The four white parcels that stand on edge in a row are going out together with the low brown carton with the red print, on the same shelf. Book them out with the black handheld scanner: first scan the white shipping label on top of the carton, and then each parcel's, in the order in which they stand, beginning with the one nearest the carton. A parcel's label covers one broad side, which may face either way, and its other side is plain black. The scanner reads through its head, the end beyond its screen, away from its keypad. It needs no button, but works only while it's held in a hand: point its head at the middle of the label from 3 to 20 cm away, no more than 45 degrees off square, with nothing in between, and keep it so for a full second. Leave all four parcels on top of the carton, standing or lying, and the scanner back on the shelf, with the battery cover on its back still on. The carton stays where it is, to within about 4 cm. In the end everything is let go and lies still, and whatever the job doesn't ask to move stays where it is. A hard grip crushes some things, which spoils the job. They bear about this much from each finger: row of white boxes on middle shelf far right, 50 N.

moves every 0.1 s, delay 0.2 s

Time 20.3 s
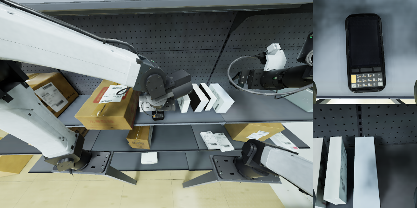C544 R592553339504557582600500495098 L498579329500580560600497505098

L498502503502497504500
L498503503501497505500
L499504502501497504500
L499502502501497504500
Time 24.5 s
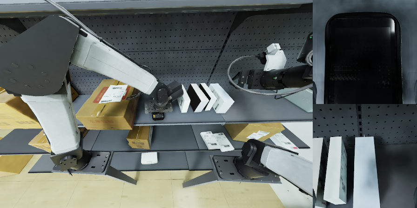C544 R592553339504557582600500495098 L498601344494585553600502509098

L499504500
L500502500
hold
hold
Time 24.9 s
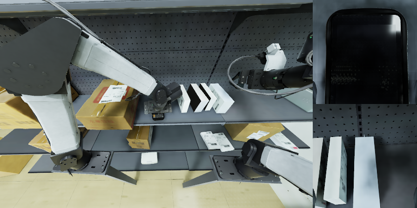C544 R592553339504557582600500495098 L497602344495585552600501509098

hold
hold
hold
L500500500500500501460
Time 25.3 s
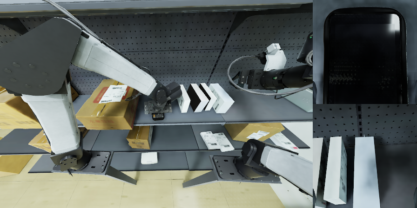C544 R592553339504557582600500495098 L497602343495586551600501509098

L500500500500500501460
L500500500500500501471
L500500500500500501480
L500500500500500500480
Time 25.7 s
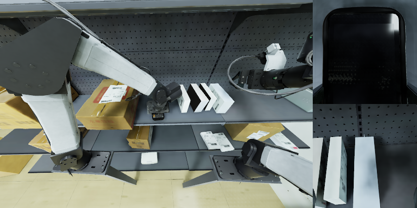C544 R592553339504557582600500495098 L498602343495586551600500508071

L500500500500500500480
L498492499500500501490
L496485498499500502490
L496472499500501503490
L497460500500502503490
L498447501503507506490
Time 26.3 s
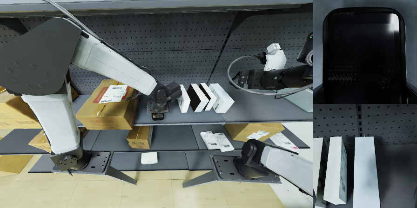C544 R592553339504557582600500495098 L496602343493586550600503508071

L498437501506511508490
L496435500508515511490
L492437500509517514490
L489442499509518517490
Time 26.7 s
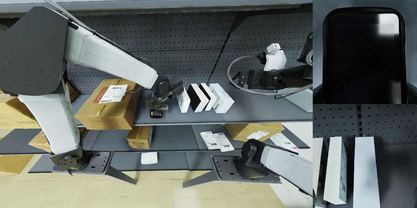C544 R592553339504557582600500495098 L495595342489587548599512502071

L487446500508518519490
L485445501509518520490
L484443501509518519490
L482442501510518519490
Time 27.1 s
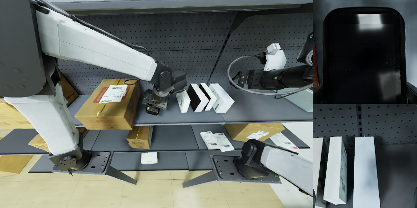C544 R592553339504557582600500495098 L492585340482584551593531482071

L480441501510517519490
L478442502510517520490
L477443502509517520490
L475446502509518521490
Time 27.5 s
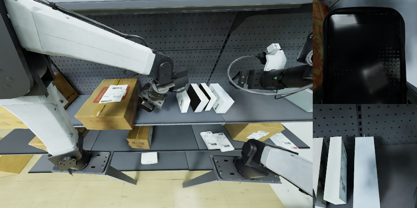C544 R592553339504557582600500495098 L488576339475579556581549467071

L473448501508518521490
R496504498499503500460 L470451501508518522490
R492508497498505500460 L467455500507518523490
R482511495498505499477 L465458500506517525490
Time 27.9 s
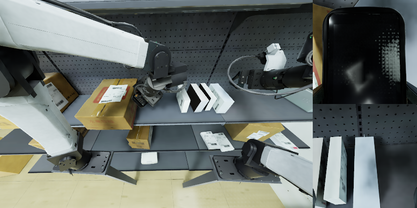C544 R592553339504557582600500495080 L482567339470573561562563454071

R478512494499506499500 L465460501506517525490
R474512494500506499500 L465459502506517525490
R474512495500507500500 L464459502506516524490
R474511497500507500500 L464458502506516524490
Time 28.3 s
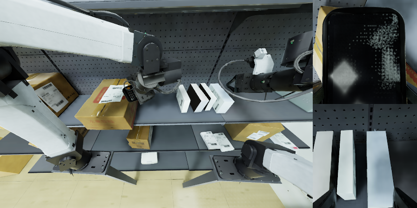C544 R581557337502559581600499498057 L474561338466567566538574444071

R474510498501507500500 L464460502506515525490
R474510498502507501500 L463461502505514526490
R473511499502507501500 L463462502504514526490
R472511499502506501500 L462463502504513526490
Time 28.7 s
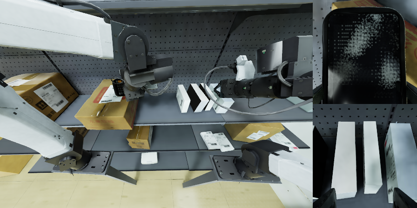C544 R568562335499560580600499502057 L466555337463561570512578439071

R471510500502506501500 L462463501503513527490
R484504502503507501500 L471468501505509520490
R483504502503507502500 L472469501504509520490
R479505502503506502500 L471469500504509521490
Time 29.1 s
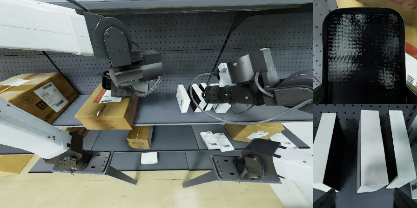C544 R555567334497562578600498505057 L457550337460555573486575436071

R481502501504504502500 L473471501505507517490
R477501502503503503500 L471469500504507519490
R474498503504503504500 L469469499504508522490
R471501500502500502500 L465468498502509525490
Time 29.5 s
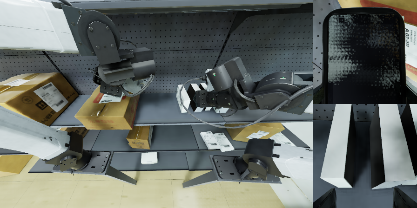C544 R548571333498564577600498505057 L453547337458552575471571435071

R473502498501499501500 L463467497502509527490
R485494502503501501500 L464466498501508527490
R493489504504503502500 L467468498501507526490
R498487506504503502500 L472472498502506522490
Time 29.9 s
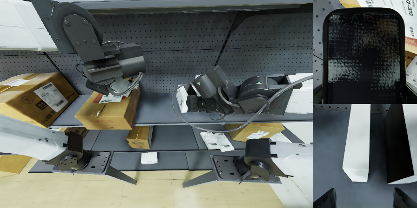C544 R539576331495566575600497509057 L444542336455546577450558436071

R499487506504503502500 L475474498503505519490
R499488505504503501500 L478476498504504516490
R500489505504503501500 L480476499505503514490
R500491504503502501500 L481477499505502512490
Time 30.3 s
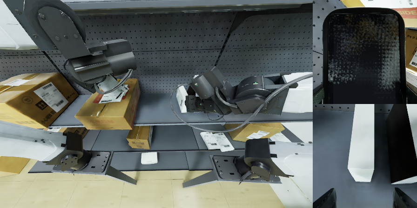C544 R539575331495566575600498508057 L439539335452542577437545437071

R500495502 L482478499506502511490
R500498501 L485479499507501508490
L486481499507501507490
L486481501506500506490
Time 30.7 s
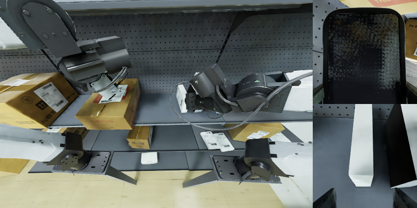C544 R539573333496564577600499506057 L436538335451540578431536438071

L487482501507499504490
L489482501508499503490
L492483500509500501490
L492483500509499501490
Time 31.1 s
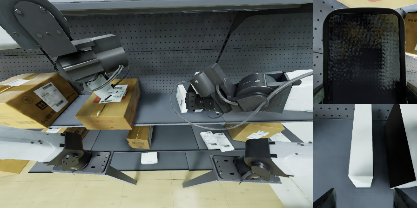C544 R539573333496563577600499506057 L434537335450540577429531437071

L492483500510499500490
L493483500510499500490
L493484500509499500490
L495488501507499501490
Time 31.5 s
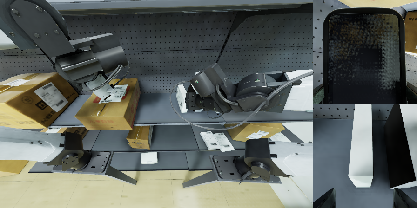C544 R539573333496563577600499506057 L433536335450538578428533439071

L498493501504499501490
L500497501
hold
hold
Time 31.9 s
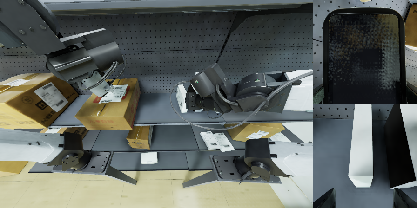C544 R539573333496563577600499506057 L432533335450533580428535440071

hold
hold
hold
hold
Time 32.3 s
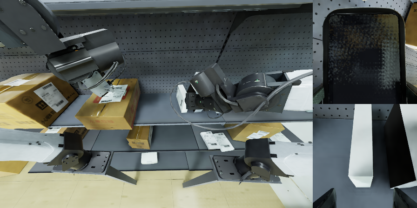C544 R539573333496563577600499506057 L432533335449532580429536440071

hold
hold
R500499504507501500500
R500499509514501500500
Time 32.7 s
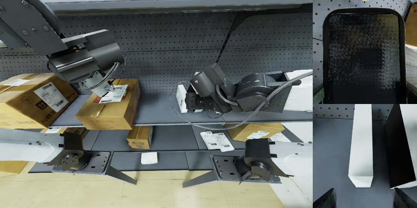C544 R539573333496563577600499506057 L432533335449532580429536440071

R499499513520502501500
R499499515524503501500
R497496518527503503500
R496496521528502505500
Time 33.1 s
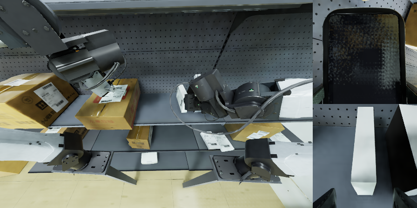C544 R538574335496555584600499506057 L432533335449532580429536440071

R497504525524501504500
R497506527519500504500
R498499523515500505500
R497494521511499506500
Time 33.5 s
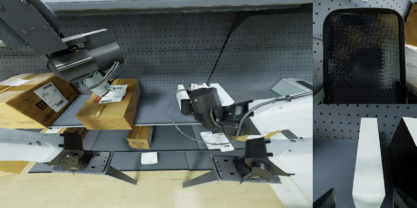C544 R537580340495538592600496507057 L432533335449532580429537440071

R496494519508498505500
R498502517504498503500
R498504514502498501500
R497501512502498502500
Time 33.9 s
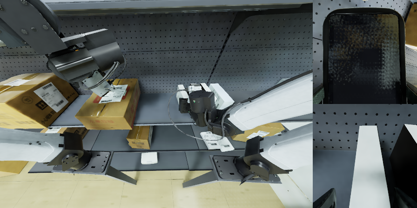C544 R537583347496531595600497505057 L432533335449532580429536440071

R497498512503499502500
R498500510
R500502509
R501501507
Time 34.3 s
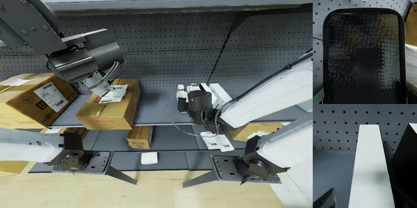C544 R536584350495530595600498506057 L432533335449532580429536440071

R502502506501501500500
R502503505500502500500
R502503503
R504502502
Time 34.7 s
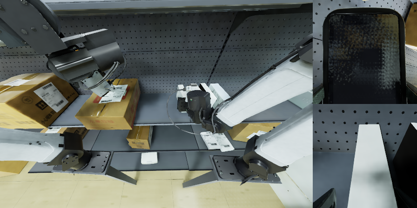C544 R535585352496530595600498505057 L432533335449533580429536440071

R505502500
R505502500
R505502500
R505502500
R505502500
R504501500
R503501500
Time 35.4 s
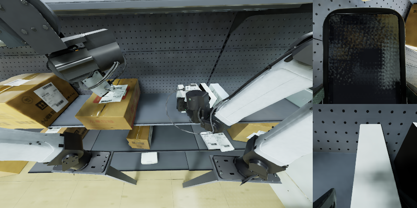C544 R536586352496530595600498505057 L432533335449533580429536440071

R502501499
R501502499
R501502499
R501502499
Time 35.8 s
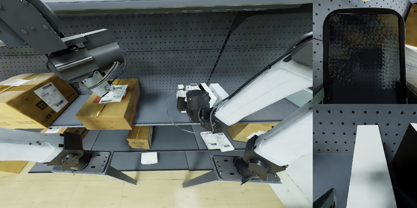C544 R536585353497529596600498504057 L432533335449533580429536440071

R501502499
hold
hold
hold
